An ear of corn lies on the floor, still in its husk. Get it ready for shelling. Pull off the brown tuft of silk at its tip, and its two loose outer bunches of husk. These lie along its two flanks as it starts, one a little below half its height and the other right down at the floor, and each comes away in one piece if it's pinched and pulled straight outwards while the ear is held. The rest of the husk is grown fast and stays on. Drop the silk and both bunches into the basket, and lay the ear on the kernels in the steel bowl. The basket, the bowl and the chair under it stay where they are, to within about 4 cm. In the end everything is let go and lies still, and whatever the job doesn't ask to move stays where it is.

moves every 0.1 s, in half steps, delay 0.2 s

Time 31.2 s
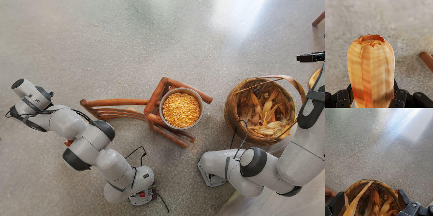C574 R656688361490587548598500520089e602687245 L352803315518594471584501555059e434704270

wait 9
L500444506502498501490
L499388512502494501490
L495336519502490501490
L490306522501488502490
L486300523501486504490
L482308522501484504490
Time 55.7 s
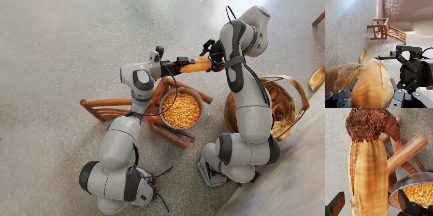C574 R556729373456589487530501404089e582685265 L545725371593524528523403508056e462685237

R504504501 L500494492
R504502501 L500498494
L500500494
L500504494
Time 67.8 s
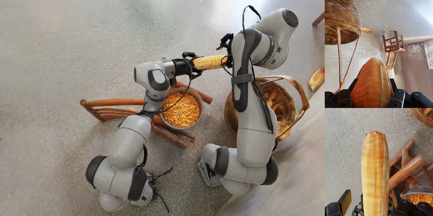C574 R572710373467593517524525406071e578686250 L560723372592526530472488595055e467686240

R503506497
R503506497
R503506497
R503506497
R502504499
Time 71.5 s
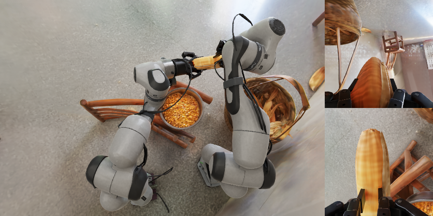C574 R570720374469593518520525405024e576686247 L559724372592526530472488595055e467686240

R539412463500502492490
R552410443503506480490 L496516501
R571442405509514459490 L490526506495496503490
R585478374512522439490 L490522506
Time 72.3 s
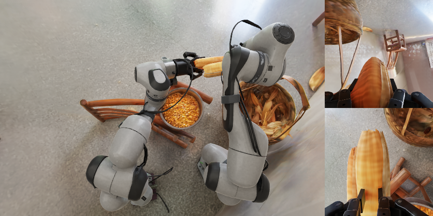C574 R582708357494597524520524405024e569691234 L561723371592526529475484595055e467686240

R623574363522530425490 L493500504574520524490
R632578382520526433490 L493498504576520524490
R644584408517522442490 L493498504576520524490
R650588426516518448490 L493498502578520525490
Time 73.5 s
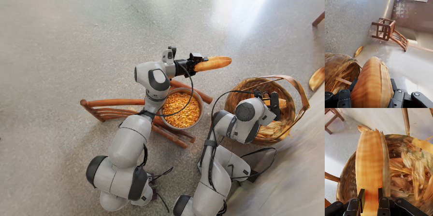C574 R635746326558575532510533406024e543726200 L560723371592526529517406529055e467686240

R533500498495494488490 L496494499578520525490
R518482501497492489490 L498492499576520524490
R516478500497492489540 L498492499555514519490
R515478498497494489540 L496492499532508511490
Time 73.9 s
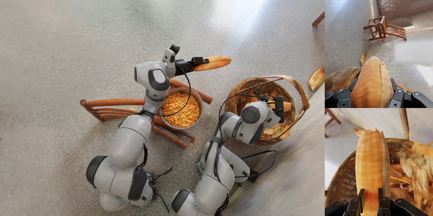C574 R645755326560574531509533406024e541723204 L560723371592526529530405489055e467686240

R513482497496496491540 L496494499517504507490
R509488496498498493538 L496494501512502503490
R505490497499498496529 L496494501508502502490
R503492497501500498520 L496494499506500502490
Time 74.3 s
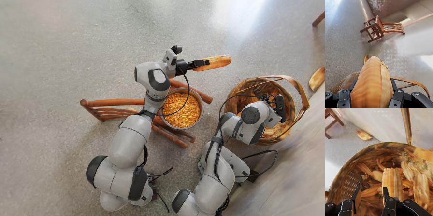C574 R646753326562572532513531406046e541723204 L560723371592526529534410473055e468686240

R501496498500500500512 L496494499
R501498498 L498494499
L499494498
L499496498
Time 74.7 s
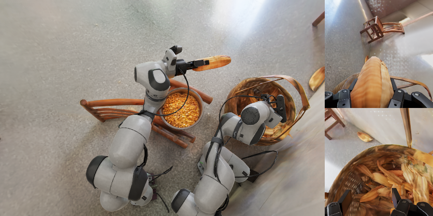C574 R647752326562571532514531406071e541723204 L560723371592526529534411470055e468686240

hold
hold
hold
hold
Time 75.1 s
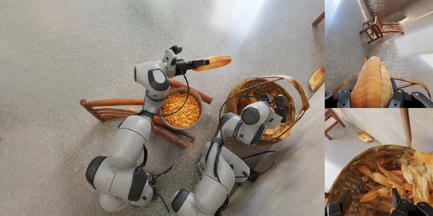C574 R647752325562571533514531406071e541723204 L560722371592525529534411470055e467686239

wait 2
R459470498499500504500 L500502500527508509490
R419440495498498506500 L501502498551516518490
R381414496498498508500 L501502498572520523490
R354400497500496508500 L500502500582524526490
R346400495501496511500 L500502500586524527490
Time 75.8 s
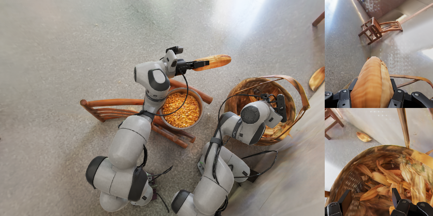C574 R643748325562572531513529405071e541725203 L560722371592526529537419455055e467686239

R348406495501496513500 L498502499586524527490
R354414505499496518500 L500502500586524527490
R357420516496496524500 L500502500588524527490
R364426537493492533500 L501502498588524527490
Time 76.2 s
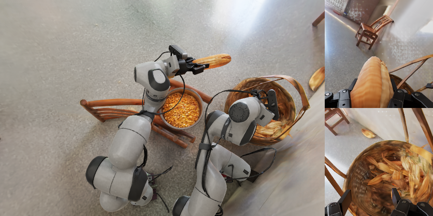C574 R623731323559574533516529406071e543729198 L560722371592526529539452421055e467686239

R370432555489488541500 L500502500588524527490
R378438579486484554500 L500502500588524527490
R383444599481480563500 L500502500588524527490
R390450620476476574500 L500502500588524527490
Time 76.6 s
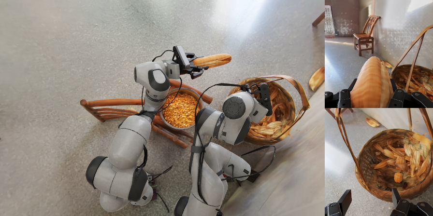C574 R605719325548580535518530406071e546723201 L560723372592526529531499405055e467686239

R396452634474472582500 L500502500586524527490
R400454645471468587500 L500502500587524525490
R401454650470466589500 L500502500588526525490
R407466647473470578500 L500500500562518516490
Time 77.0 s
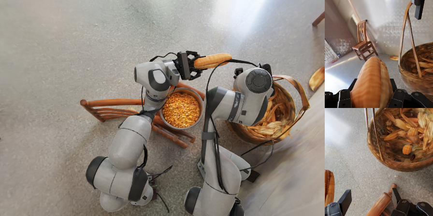C574 R590711339515593533519530406071e556704214 L560723372592526529515545412055e467686239

R415480641475472564500 L500500500535510509490
R427504630481480541500 L500498500516506502490
R433522619488486524500 L502498501506504500490
R446516579493492513500
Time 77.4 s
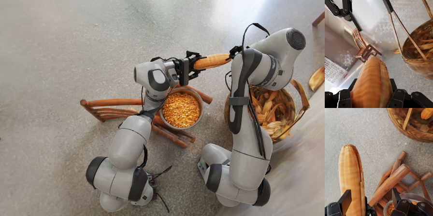C574 R581708360476595522522528406071e572689236 L560723372592526530503570429055e467686239

R454504548496498507500
R463492523
R466486512
R469488506501504504500
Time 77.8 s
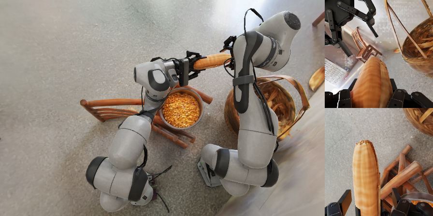C574 R577712371470594516526524406071e578686249 L559723372592526530502572431055e467686239

R469494506498504506500
R474498505
R482502506
R493502504
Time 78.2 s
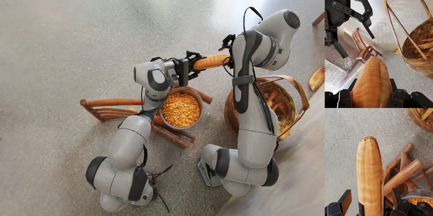C574 R575711372469594517525525406071e579686249 L560722371592526529502572430055e467686239

R498502506
R501500504
R501500504
hold
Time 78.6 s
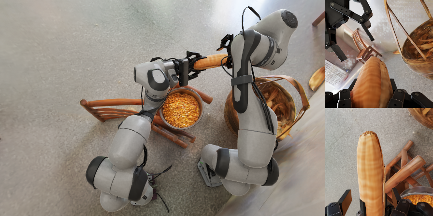C574 R573711372468593516524525406071e579686249 L560723371592525529502572430055e468686239

hold
hold
hold
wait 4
R492520508501502496500
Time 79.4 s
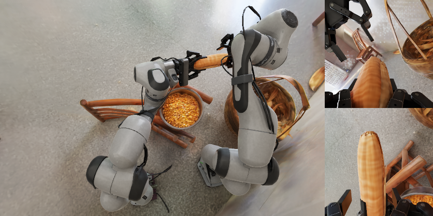C574 R573711373468593517523525406071e579685250 L560722372592525529502572430055e468686240

R483538516502504494500
R479552517500504494500
R483560510
R493552502
R501540498
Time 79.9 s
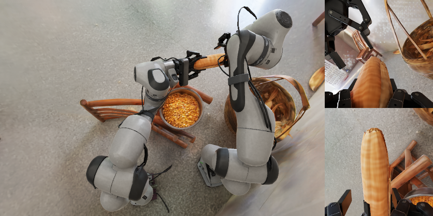C574 R570714375468593518523526406071e578686250 L560723372592525529502572430055e468686240

R506526493
R506518491
R506514491
R506514491
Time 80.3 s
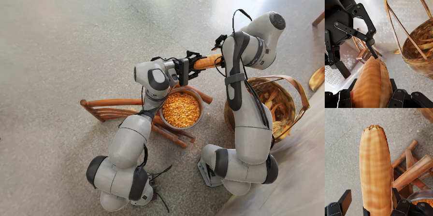C574 R569718377468593517522525406071e578686250 L560723372592525529502572430055e468686240

R506514491501500496460
R506514491501500496460
R506512491501500496460
R506506493501500496460
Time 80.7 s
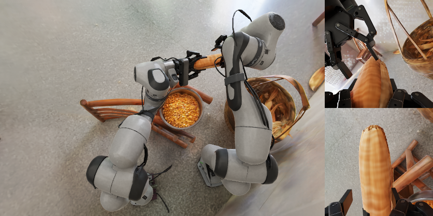C574 R569719377469593517522525406063e578686250 L560723372592525529502572430055e468686240

R503502495501500498460
R502500499501498498460
R502502501500498500467 L501498496
R500506500498498501477 L501496496
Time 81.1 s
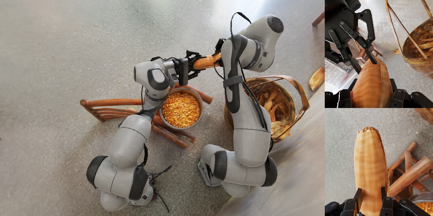C574 R569719375470594518522525406029e577686248 L560723372592526529502572430055e468686240

R500506500498498501478 L501496496
R500504500498498501478 L501496496
R500504500 L501496496
R500504500 L501496496
R500504500 L501496496
R500504500 L501496496
L501494496
L501494496
L501494496
L501494496
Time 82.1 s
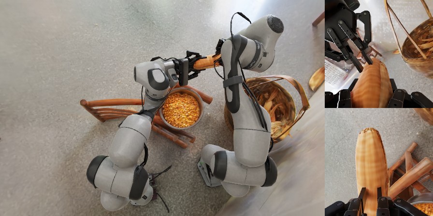C574 R569719376471594518522525406021e577686248 L560723372592526528502571430055e468686240

R501494498 L501494496
R503486497 L501494496
R513458491 L499494498
R520432487 L499494498
R532414471499502496490
R544404460501506488490 L494510507
R562426429508512471490 L491526512
R576448398512520456490 L485540519495496505490
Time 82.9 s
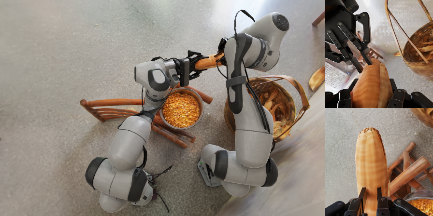C574 R571714373471594518523525406021e577686247 L561718370593523528502573432055e467686238

R592474363516528440490 L476550527494494507490
R602496334518532430490 L465556538494490507490
R611518314520534425490 L414554511475484500490
R619538300517534422490 L368546482457480491490
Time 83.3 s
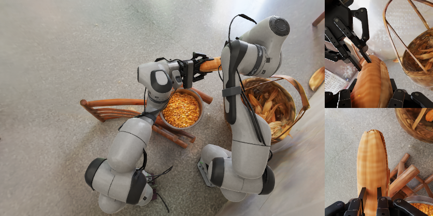C574 R577709366488596524522526406022e573688239 L567716364595521522500573432055e466685237

R637558302512534423477 L328528453443476481490
R664570310510534424477 L295512438436472475490
R657582343510530439477 L297494407435478471490
R631578388516522448490 L342496355434490468490
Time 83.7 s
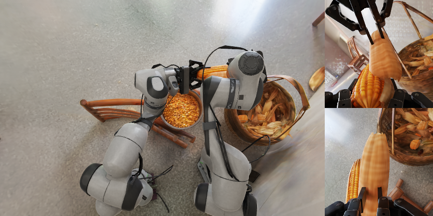C574 R588712345523592532518528406023e561701216 L558721358595521522506559419056e462685230

R624578423515516458490 L377506331432498468490
R624578444515512465490 L391512326432500468490
R630580464513508473490 L405530343441500474490
R634582479512506476490 L415546358450500478490
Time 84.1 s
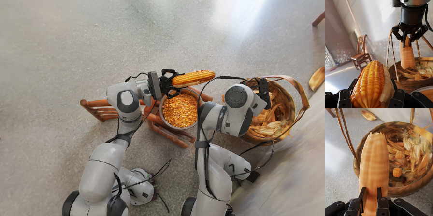C574 R608725328548582530514526405021e551718201 L532717343596511525521528406056e449689210

R637584491509504482486 L443574388464502486490
R637586497508504484495 L466596410475502491490
R638584501508504486500 L483600438484504498490
R500500500500500500500 L500500500500500500490
